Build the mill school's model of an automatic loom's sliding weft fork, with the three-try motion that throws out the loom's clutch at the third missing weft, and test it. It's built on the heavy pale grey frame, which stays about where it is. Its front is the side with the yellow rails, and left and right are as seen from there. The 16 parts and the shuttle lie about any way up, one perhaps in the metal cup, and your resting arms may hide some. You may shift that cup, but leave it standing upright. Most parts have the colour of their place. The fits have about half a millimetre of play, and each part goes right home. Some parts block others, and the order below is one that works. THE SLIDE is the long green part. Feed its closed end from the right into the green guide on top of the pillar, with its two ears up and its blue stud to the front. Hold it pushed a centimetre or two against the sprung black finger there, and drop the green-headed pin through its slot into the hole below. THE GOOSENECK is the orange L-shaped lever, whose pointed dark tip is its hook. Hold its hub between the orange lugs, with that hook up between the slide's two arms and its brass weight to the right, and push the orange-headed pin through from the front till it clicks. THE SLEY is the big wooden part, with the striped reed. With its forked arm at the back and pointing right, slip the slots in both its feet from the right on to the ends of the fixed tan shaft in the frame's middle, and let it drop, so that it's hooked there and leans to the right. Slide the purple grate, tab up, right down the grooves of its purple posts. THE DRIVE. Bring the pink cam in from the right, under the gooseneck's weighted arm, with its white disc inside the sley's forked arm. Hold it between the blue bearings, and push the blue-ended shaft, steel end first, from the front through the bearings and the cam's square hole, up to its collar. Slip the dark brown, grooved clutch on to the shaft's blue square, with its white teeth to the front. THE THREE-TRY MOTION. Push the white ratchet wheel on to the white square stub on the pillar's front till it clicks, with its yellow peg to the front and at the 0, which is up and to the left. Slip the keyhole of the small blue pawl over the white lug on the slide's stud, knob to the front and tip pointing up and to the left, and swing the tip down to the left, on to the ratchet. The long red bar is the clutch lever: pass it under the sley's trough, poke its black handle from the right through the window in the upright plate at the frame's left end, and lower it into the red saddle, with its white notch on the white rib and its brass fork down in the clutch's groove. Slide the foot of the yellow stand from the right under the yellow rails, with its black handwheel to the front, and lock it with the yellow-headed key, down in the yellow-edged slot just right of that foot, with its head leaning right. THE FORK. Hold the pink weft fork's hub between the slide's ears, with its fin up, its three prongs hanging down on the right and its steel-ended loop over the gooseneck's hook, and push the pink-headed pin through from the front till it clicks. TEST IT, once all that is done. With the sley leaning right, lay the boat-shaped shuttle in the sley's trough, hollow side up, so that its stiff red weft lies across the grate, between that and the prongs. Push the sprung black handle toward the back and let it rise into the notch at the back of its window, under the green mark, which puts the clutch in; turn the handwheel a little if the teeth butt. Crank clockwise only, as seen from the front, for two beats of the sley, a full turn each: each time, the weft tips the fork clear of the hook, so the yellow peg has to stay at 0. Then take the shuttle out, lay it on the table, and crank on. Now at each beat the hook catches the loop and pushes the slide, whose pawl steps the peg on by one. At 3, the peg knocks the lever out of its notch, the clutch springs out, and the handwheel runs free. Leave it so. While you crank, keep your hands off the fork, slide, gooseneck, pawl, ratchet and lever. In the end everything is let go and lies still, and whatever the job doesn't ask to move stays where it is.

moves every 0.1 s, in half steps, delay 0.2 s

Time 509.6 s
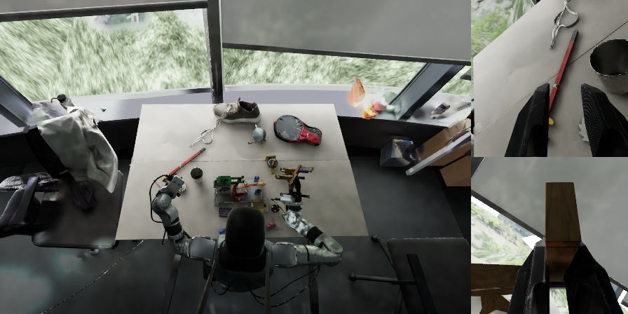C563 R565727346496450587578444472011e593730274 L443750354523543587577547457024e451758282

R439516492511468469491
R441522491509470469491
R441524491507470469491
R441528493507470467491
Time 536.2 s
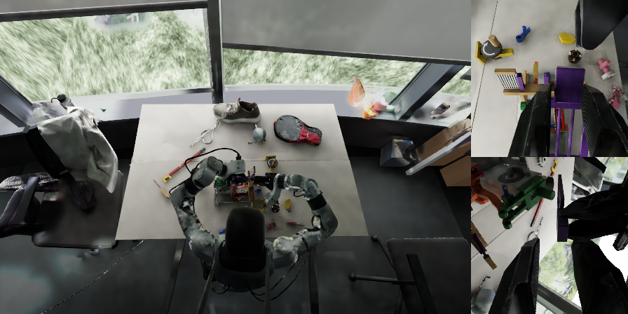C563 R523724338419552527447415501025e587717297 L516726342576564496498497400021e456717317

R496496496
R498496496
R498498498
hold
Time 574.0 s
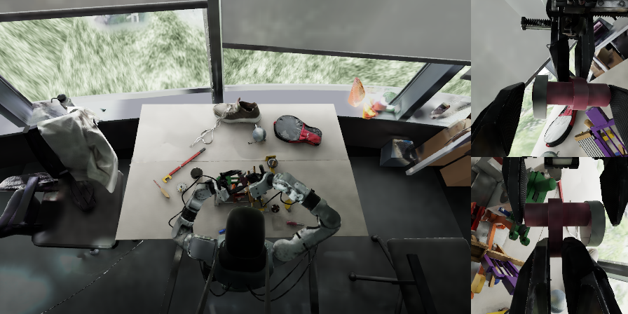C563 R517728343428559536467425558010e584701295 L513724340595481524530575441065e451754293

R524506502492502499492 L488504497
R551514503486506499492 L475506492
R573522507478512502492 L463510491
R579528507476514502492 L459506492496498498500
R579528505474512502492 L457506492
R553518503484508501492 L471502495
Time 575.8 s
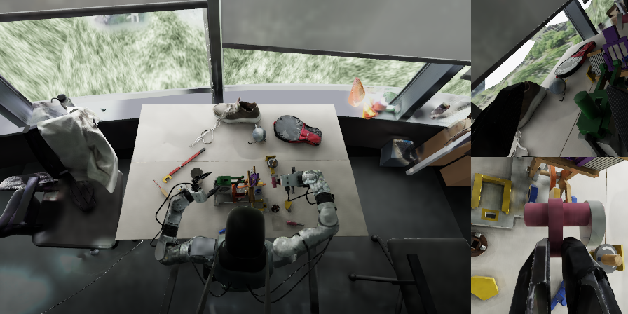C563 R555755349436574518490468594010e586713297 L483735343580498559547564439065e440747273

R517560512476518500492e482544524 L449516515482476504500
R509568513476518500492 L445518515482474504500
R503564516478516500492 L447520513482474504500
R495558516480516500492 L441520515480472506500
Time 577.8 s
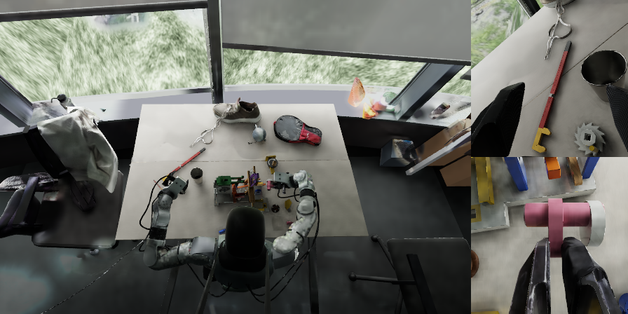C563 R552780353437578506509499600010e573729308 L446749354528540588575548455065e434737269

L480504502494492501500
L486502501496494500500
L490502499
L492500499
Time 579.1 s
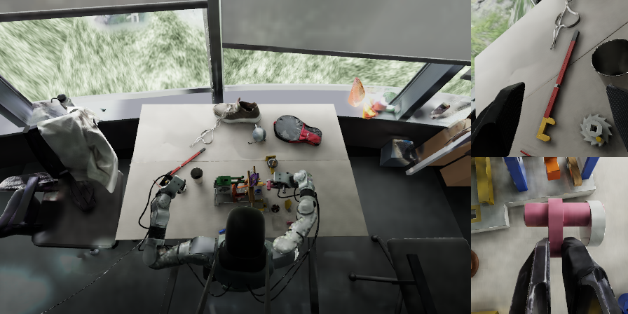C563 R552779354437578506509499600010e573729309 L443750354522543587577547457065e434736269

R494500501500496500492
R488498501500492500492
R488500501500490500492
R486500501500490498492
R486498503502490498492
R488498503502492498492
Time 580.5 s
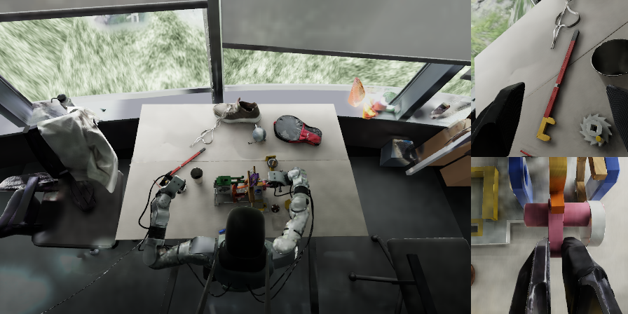C563 R546779354437578499496498600010e567731312 L443750354523543587577547457065e434736269

R490502501
R488502499
R486500497
R488500497500496498492
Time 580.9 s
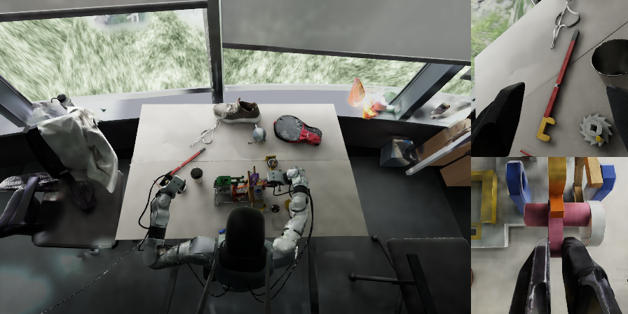C563 R544778354437578499496498600010e567730312 L443750354523543587577547457065e434736269

R486502497
R486504499
R486504497
R488502499
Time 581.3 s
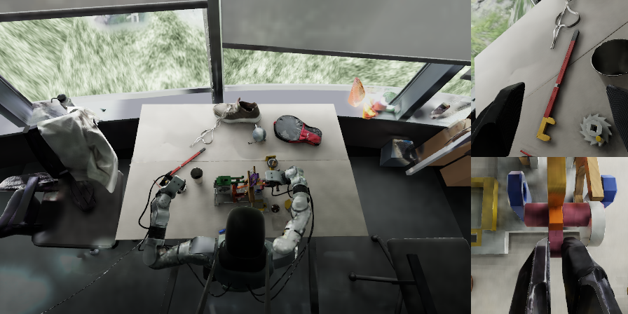C563 R543778354437578498495498600010e568729312 L443750354523543587577547457065e434736269

R486502499
R488502499
R488502499
R488502499
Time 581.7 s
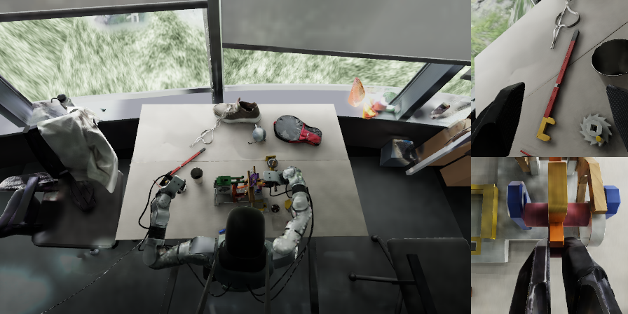C563 R540778354437578498494498600010e569728312 L443750354523543587577547457065e434736269

R490502501
R496500500
hold
hold
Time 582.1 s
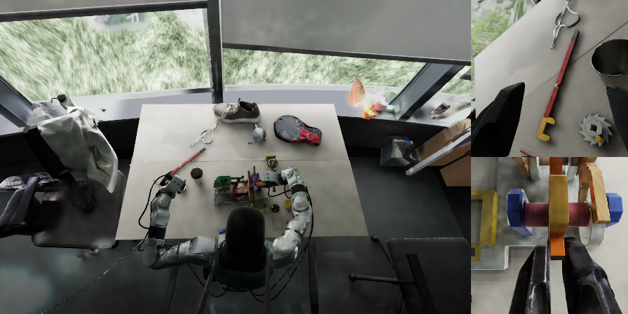C563 R539779354438578498494498600010e569728312 L443750354523543587577547457065e434736269

hold
hold
hold
hold
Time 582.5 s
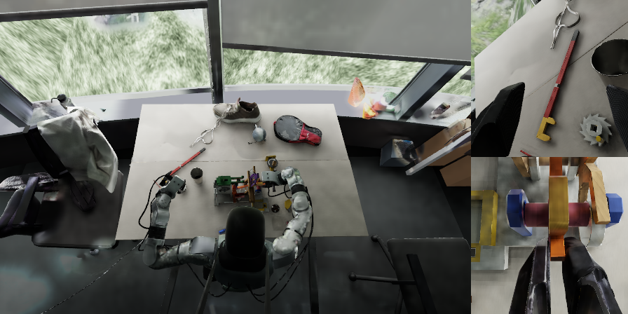C563 R539779354438578498494498600010e569728312 L443750354523543587577547457065e434736269

hold
R496500500
R494500501
R496500500
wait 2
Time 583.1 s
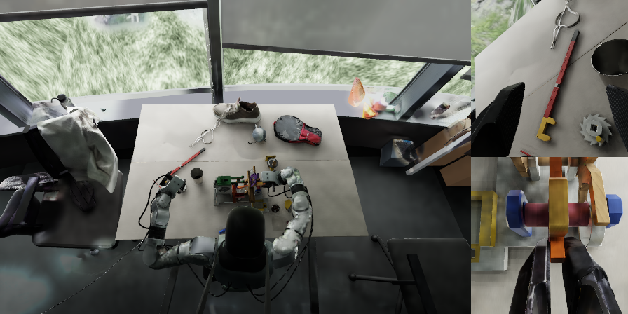C563 R539779354438578498494498600010e569728312 L443750354523543587577547457065e434736269

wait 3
L506494495502510504500
L511490489507518505500
L516480482511528511500
L520474478515536515500
L524472474515540515500
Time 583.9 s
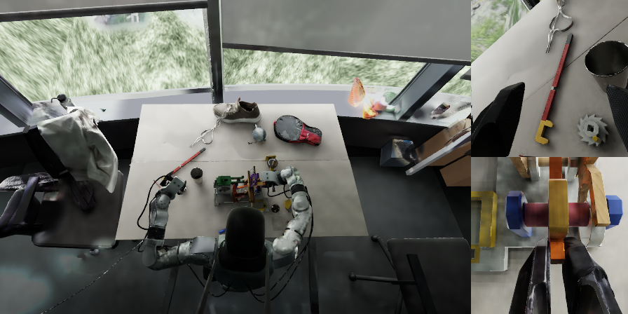C563 R539779354438578498494498600010e569728312 L445748352530541586572550451065e434735268

L524474472515540515500
L524476472516540517460
L522478472516540517460
L522482472516540517470
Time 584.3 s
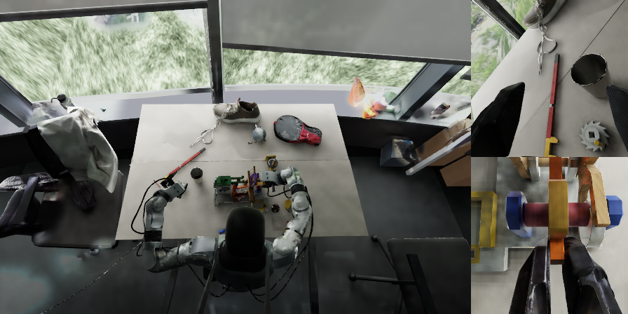C563 R539779354438578498494498600010e569728312 L449744347548537579553560440051e434735266

L522482472515540515489
L524484472515540515500
L522488472513540515500
L524488472514540517500
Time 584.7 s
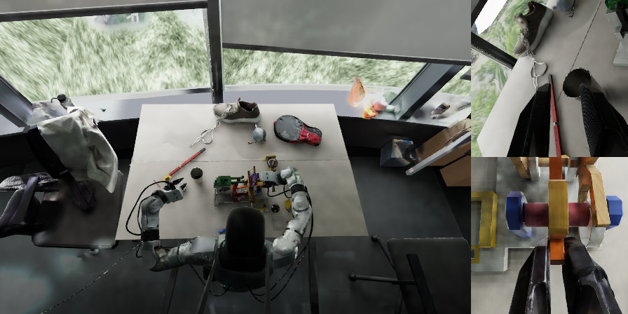C563 R539779354438578498494498600010e569728312 L453741342563536569531570435022e434735268

L526490472513540515500
L526492472513540515500
L526494472513540515500
L526496472513540515500
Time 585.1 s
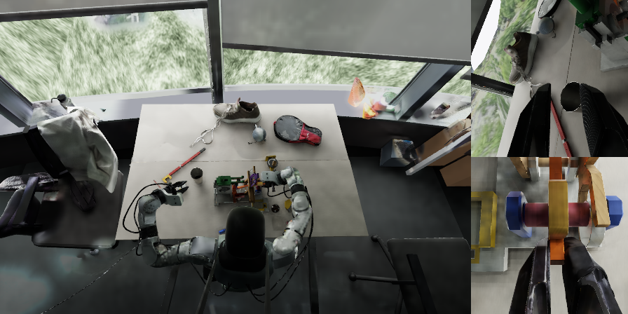C563 R539779354438578498494498600010e569728312 L457739337574538555507577437022e434735272

L526498472513540515500
L524500472513540515500e494476523
L524502472513540515500e494468521
L524504472513540515500
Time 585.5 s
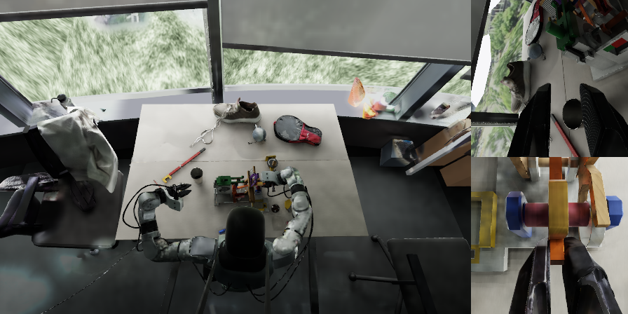C563 R539779354438578498494498600010e569728312 L461738333581543540484582445022e433734276

L526506472513538513500
L524506472513538515500
L524508472514538517500e498474520
L524510474516538517500e498470520
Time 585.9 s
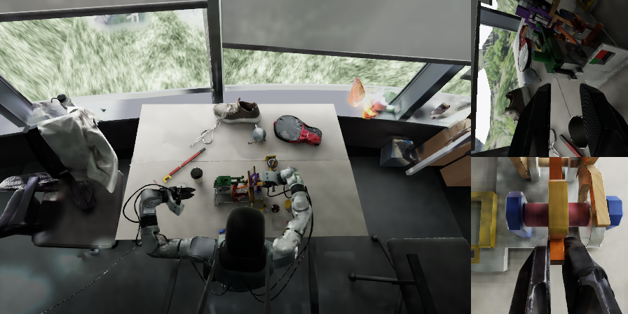C563 R539779354438578498494498600010e569728312 L465739328584549524463583459022e433730280

L522514472514538517500
L524514474513538515500
L522514472514538517500
L522516472516536517500
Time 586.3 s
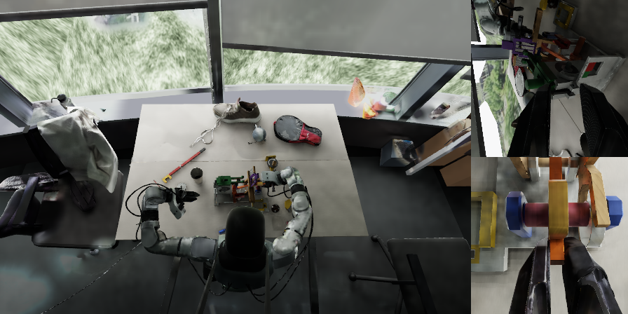C563 R539779354438578498494498600010e569728312 L468741323581558510445581479022e433726283

L522520472516536519500
L522524474516536519500
L520528474516536523500
L518528472516536523500
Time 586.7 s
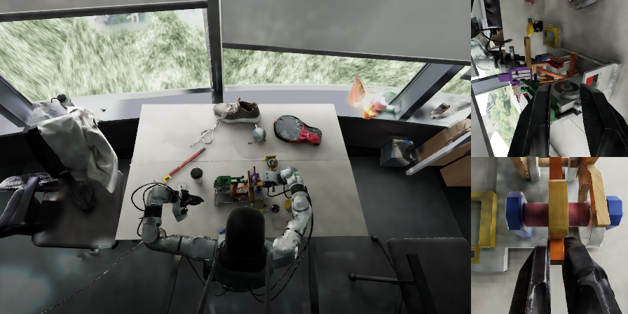C563 R539779354438578498494498600010e569728312 L472743318575566499434575501022e433725286

L520528472516536523500
L520530474518536520500
L520534474518536520500
L518536474520536522500
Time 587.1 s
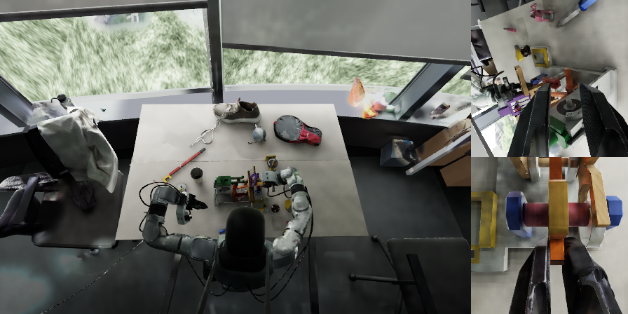C563 R539779354438578498494498600010e569728312 L475748314564576492427564525022e434726288

L518534476520536522500
L518536476520536522500
L520538474520534522500
L520542474520534522500
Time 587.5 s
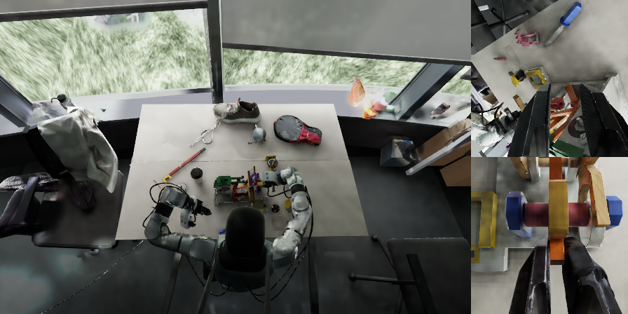C563 R539779354438578498494498600010e569728312 L478752310553584490427552545022e435728289

L520542474520532522500
L520544476520532522500
L520546476520532522500
L520546476522534522500
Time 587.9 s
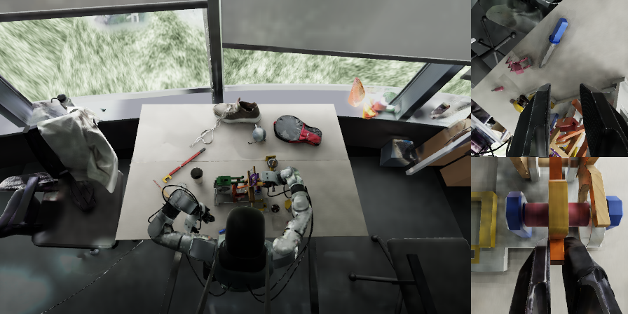C563 R539779354438578498494498600010e569728312 L481760305539592493434533568022e436732292

L520548474522534522500e514510523
L520550474520530522500e516510525
L518548478518526520500
L516540478511522515500
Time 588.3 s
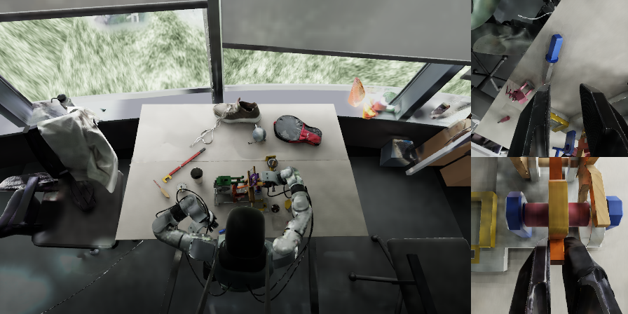C563 R539779354438578498494498600010e569728312 L484768302525597501446513583022e439735295

L510532483509516511500
L509528485507512509500
L509524489505510508500e507496515
L507520489505510506500e505490516
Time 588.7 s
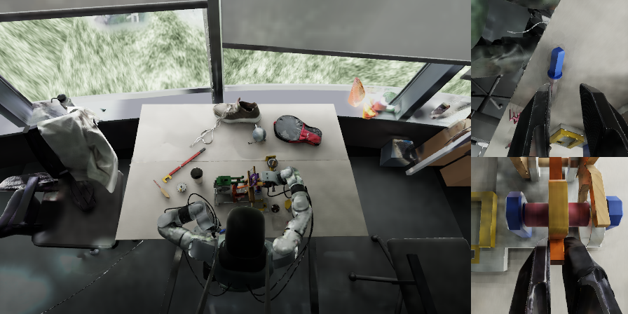C563 R539779354438578498494498600010e569728312 L487773300519598506455503589022e441737298

L505520489505508506500
L509520485500508504500
L509518489502508504500
L505512491502508504500e507492515
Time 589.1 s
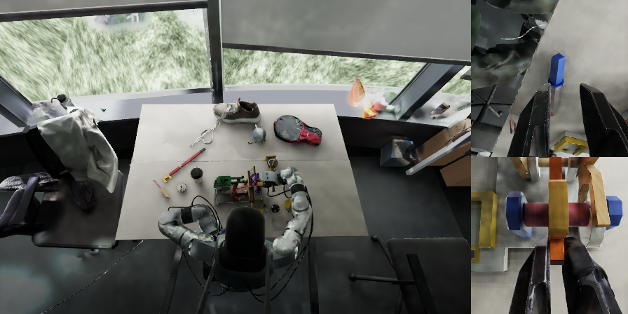C563 R539779354438578498494498600010e569728312 L487776299516598508459499591022e442736300

L503508494e503486512
L501506494
L503506490
L503502492
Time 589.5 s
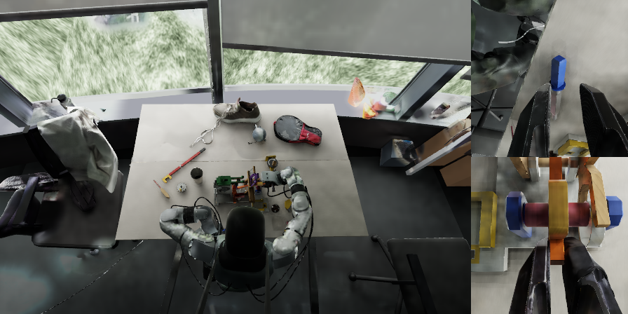C563 R539779354438578498494498600010e569728312 L488778299514598511461495592022e443736302

L501502492
L502502496
hold
hold
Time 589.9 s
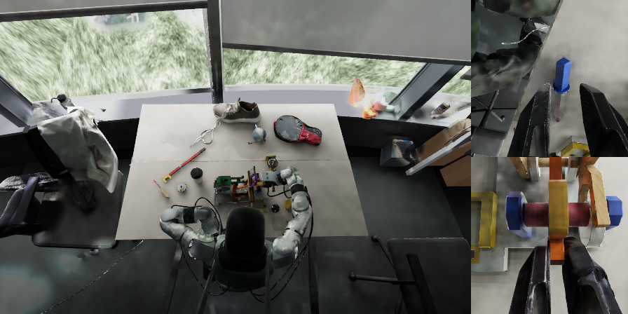C563 R539779354438578498494498600010e569728312 L488778298514599510462496592022e443736302

hold
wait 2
L500514498498498500500
L497528494496496500500
L498536498
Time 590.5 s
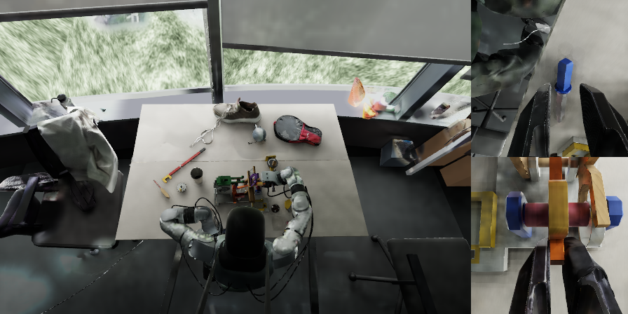C563 R539779354438578498494498600010e569728312 L488779298514599509462497592022e444737301

L501532506e501512492
L503524508e502504500
L500518504
L500514502
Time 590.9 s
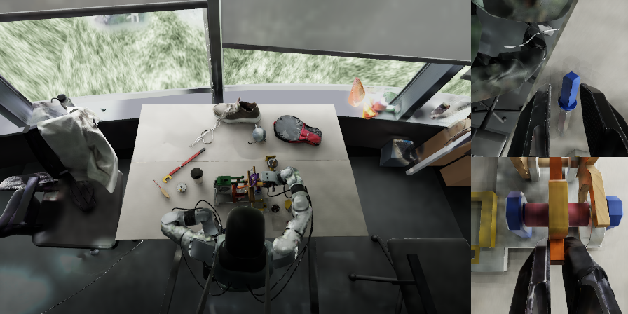C563 R539779354438578498494498600010e569728312 L488784297514599507461499592022e444740299

L502514500
L502514500
L500508504
L497504506
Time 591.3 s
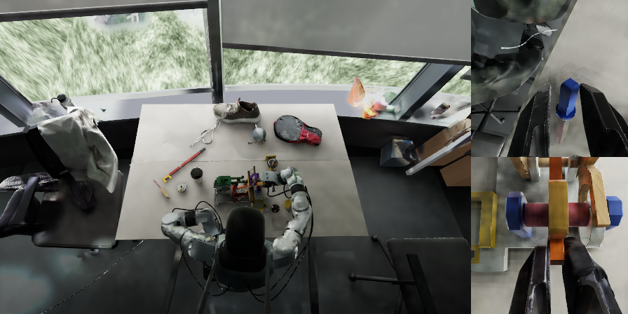C563 R539779354438578498494498600010e569728312 L489787297514599508461498592022e444741299

L495500509
L495500509
L495500507
L495502507
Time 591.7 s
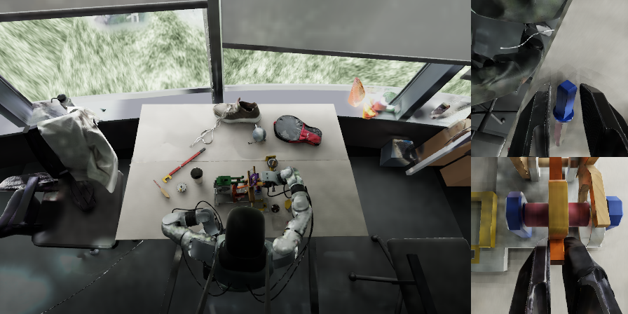C563 R539779354438578498494498600010e569728312 L488787299514599508461498592022e444742299

L494500505
L496500502e496490504
Le497490506
hold
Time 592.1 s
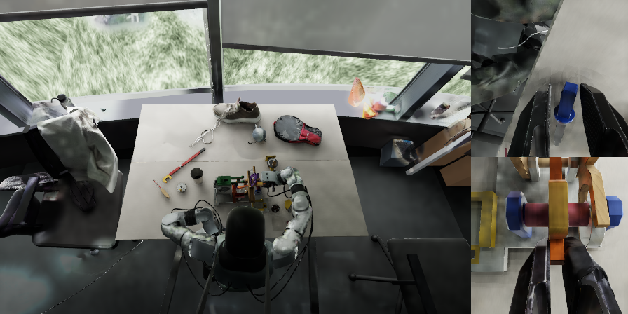C563 R539779354438578498494498600010e569728312 L488787299514599507461499592022e444741299

hold
hold
hold
L500500502498502500500
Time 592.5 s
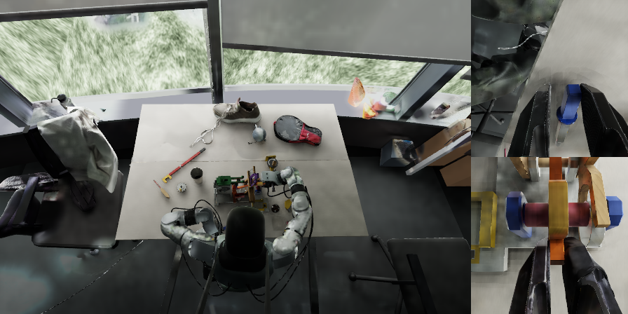C563 R539779354438578498494498600010e569728312 L488787299514599508461498592022e444740299

L500502504496504498500
L503502506494504497500
L505500508493504495500
L507500505491504495500
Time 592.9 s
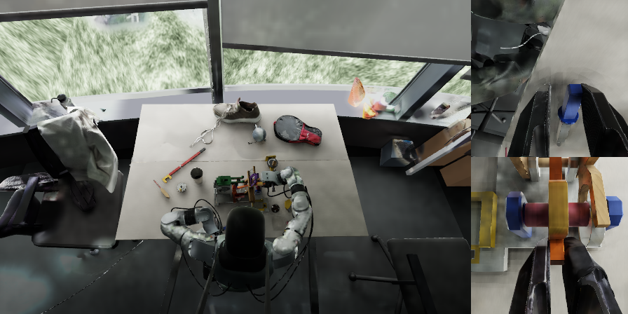C563 R539779354438578498494498600010e569728312 L488787300515599505462501592022e444740299

L505500506492506497500e501488512
L500500502500500502500e497482510
L494500501511494505500
L499500494504496502500
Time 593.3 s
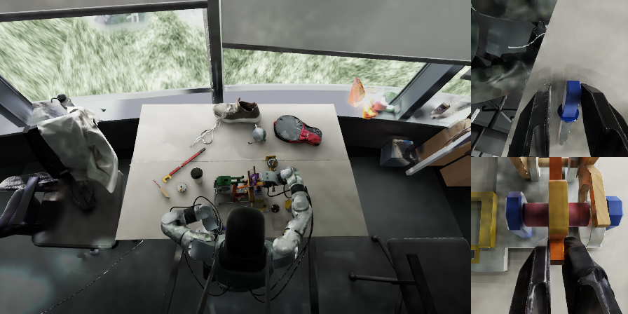C563 R539779354438578498494498600010e569728312 L488787301516599502464504593022e444740300

L504498496496500496500
L506500497489504495500
L505500506491504495500
L503500506496504498478e501492508
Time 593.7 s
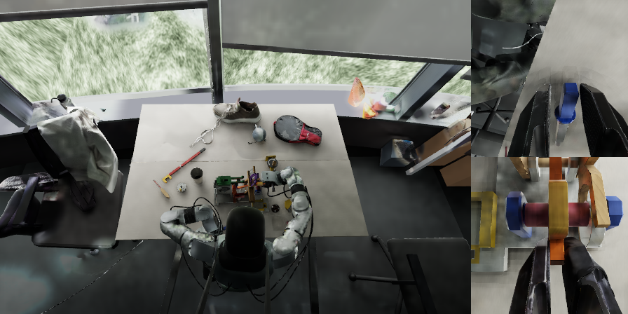C563 R539779354438578498494498600010e569728312 L488787300516599503463503593022e443738300

L500500504498502500478e501490508
L500500502500500500490
L502500500500500500490
L500500500500500500490
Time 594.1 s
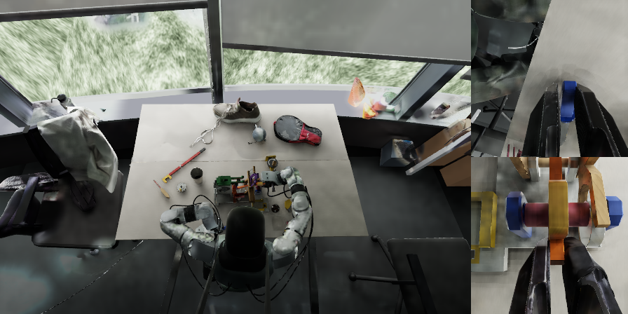C563 R539779354438578498494498600010e569728312 L488787301518598499465507593011e444737301

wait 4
L500488500
L502474498
L522460500493492489490
L544454502488484477490
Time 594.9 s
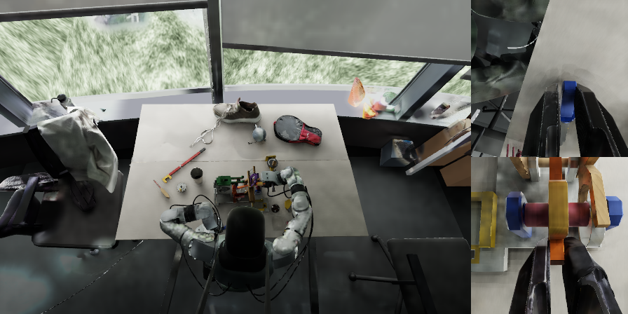C563 R539779354438578498494498600010e569728312 L488786302517599502465504593011e444736302

L559456513483474471490
L568460520483470469490
L573464525480466474490
L577464531480466478490
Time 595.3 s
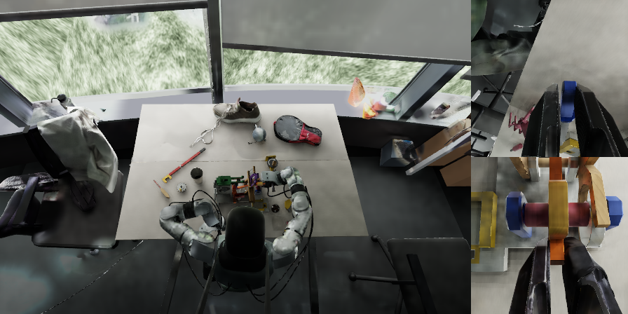C563 R539779354438578498494498600010e569728312 L496779303530595497455517588011e445733304

L552476523485476487490
L550480522483474493490
L559478527484470497490
L554478523486474497490
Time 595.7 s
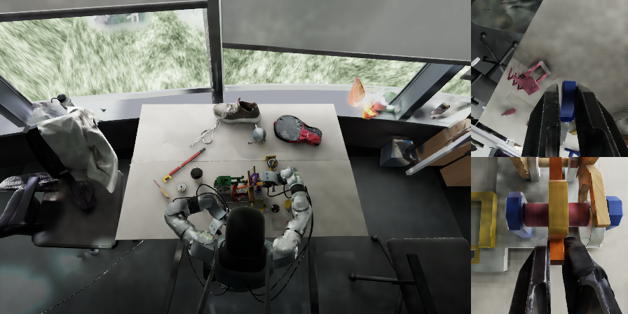C563 R539779354438578498494498600010e569728312 L506775307539592495444528578011e449734309

L550484522484470503490
L558482525485466507490
L564482524485462513490
L554488521488460519490
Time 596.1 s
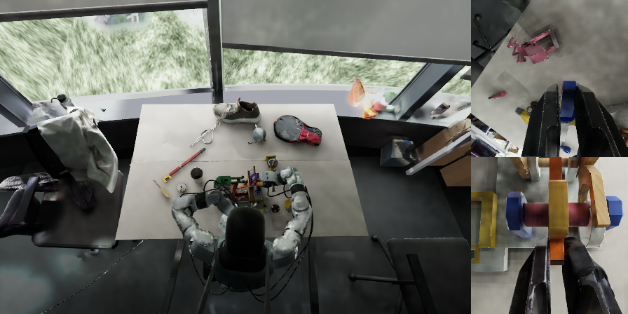C563 R539779354438578498494498600010e569728312 L518772311539592494431533565011e457734315

L545496514492460523490
L539498508496462524490
L532502503502462526490
L528502501505462528490e566472516
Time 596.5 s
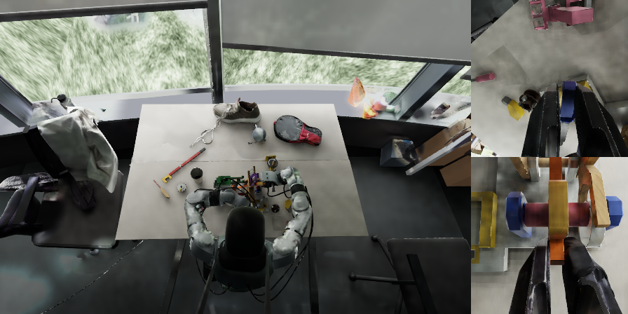C563 R539779354438578498494498600010e569728312 L526772313528596496417527549011e468733319

L526504498509462527490e567466512
L520508496511462527490
L517512492510464525490
L518508498514466523490
